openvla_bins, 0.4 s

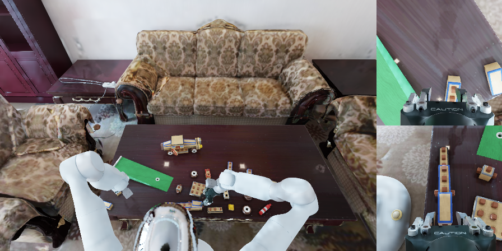R 75 470 1180, -46 64 62, -1 -70 71, 43. L -439 415 1261, -26 41 87, -69 56 -46, 49. Camera 1262, -3 -70 -71

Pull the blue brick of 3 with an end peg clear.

128 128 128 128 128 128 110 93 128 145 133 126 147 125
